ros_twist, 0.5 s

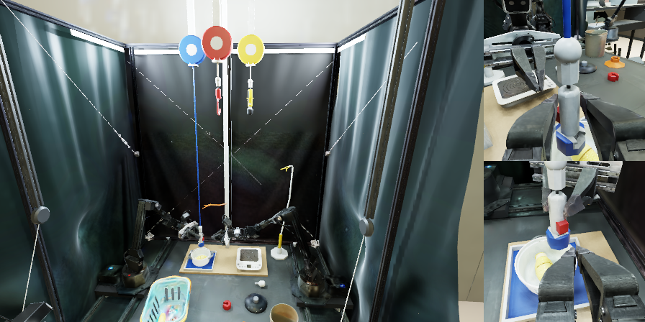R 237 87 163, 13 97 -23, 99 -13 3, 0. L 228 160 178, -46 -89 -2, -89 46 0, 21. Camera -999 -168 1026, 96 6 -28, 6 -100 1

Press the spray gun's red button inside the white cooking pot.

right_twist: {linear: {x: 0.006, y: 0.007, z: -0.009}, angular: {x: 0.01, y: 0.01, z: 0.02}}
right_gripper: {position: 0.000}
left_twist: {linear: {x: 0.001, y: -0.001, z: 0.000}, angular: {x: 0.00, y: -0.01, z: 0.00}}
left_gripper: {position: 0.000}
